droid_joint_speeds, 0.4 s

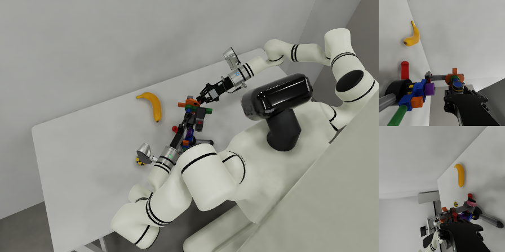R joints 50 77 -148 -63 -17 -50 -189, 383 -16 220, 13 90 -42, -22 -39 -90, 14. L joints -4 -98 140 59 -5 62 -111, 327 70 210, 58 -81 6, -7 3 100, 45. Camera -176 348 1035, 48 -27 -83, -49 -87 0

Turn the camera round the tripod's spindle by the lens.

[0.00, 0.00, 0.00, 0.00, 0.00, 0.00, 0.00, 1.00, -0.02, -0.02, 0.00, 0.01, 0.00, -0.04, 0.00, 0.27]
